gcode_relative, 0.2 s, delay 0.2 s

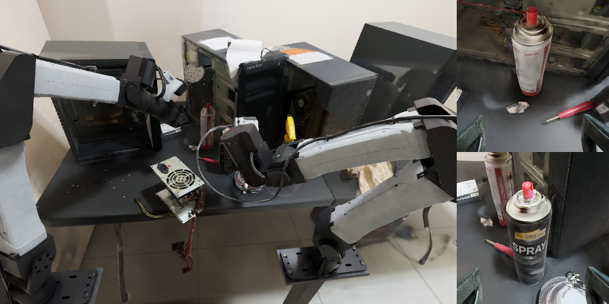R 268 -130 166, 93 1 -36, 2 -100 1, 74. L 428 28 182, 51 -63 -59, -76 -65 2, 71. Camera -244 -3 566, 77 -15 -62, -14 -99 7

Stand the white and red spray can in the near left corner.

T1 G91 G1 X0.3 Y0.8 Z-1.1 A0.0 B0.0 C0.0 S74.4
T2 G91 G1 X-0.1 Y-0.9 Z-0.5 A0.1 B0.3 C-0.3 S70.2
